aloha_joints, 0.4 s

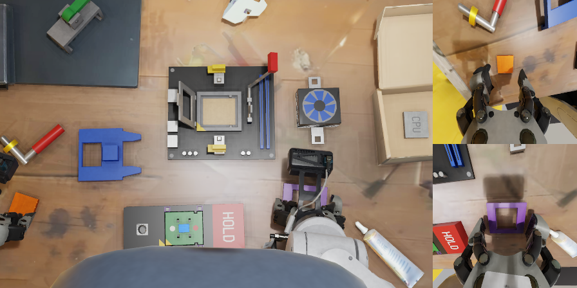R joints 86 57 -129 -121 -76 50 68, 263 -156 13, 37 -1 -93, -3 -100 0, 92. L joints -15 -3 65 -126 11 28 -18, 220 339 51, 30 -7 -95, -25 -97 0, 55. Camera 197 -6 1036, 16 1 -99, 6 -100 0
[-0.259, -0.053, 1.134, -2.205, 0.191, 0.488, -0.317, 0.46, 1.500, 0.999, -2.251, -2.108, -1.318, 0.868, 1.188, 0.76]

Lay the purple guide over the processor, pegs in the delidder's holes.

[-0.259, -0.053, 1.134, -2.205, 0.191, 0.488, -0.317, 0.47, 1.491, 1.001, -2.249, -2.107, -1.320, 0.868, 1.174, 0.60]
